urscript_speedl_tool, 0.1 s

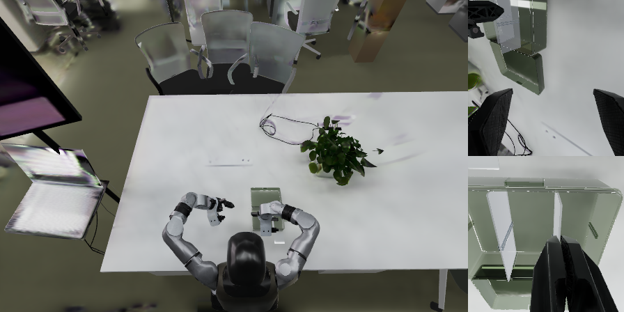R 124 1113 356, 0 100 7, -100 0 -1, 1. L -51 1034 387, 60 79 13, -79 61 0, 66. Camera 1192, -1 83 55, 100 2 0

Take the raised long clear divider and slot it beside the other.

speedl(in_tool([0.005, -0.007, 0.008, 0.01, 0.02, 0.02]), a=5) # right
rq_move(255) # right
speedl(in_tool([0.000, 0.000, 0.000, 0.00, 0.00, 0.00]), a=5) # left
rq_move(48) # left
